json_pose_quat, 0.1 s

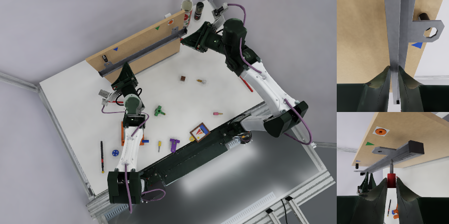R 454 -188 311, 86 42 -29, -4 -50 -86, 13. L 491 74 277, 100 -1 2, -2 0 100, 12. Camera 166 55 958, 10 -6 -99, -49 -87 1
{"right": {"position": [0.454, -0.188, 0.311], "rotation": [0.424, -0.760, 0.261, -0.419], "gripper": 0.013}, "left": {"position": [0.491, 0.074, 0.277], "rotation": [0.509, 0.499, 0.493, 0.500], "gripper": 0.012}}

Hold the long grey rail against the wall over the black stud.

{"right": {"position": [0.456, -0.185, 0.326], "rotation": [0.428, -0.752, 0.253, -0.433], "gripper": 0.000}, "left": {"position": [0.491, 0.075, 0.274], "rotation": [0.505, 0.502, 0.494, 0.498], "gripper": 0.000}}
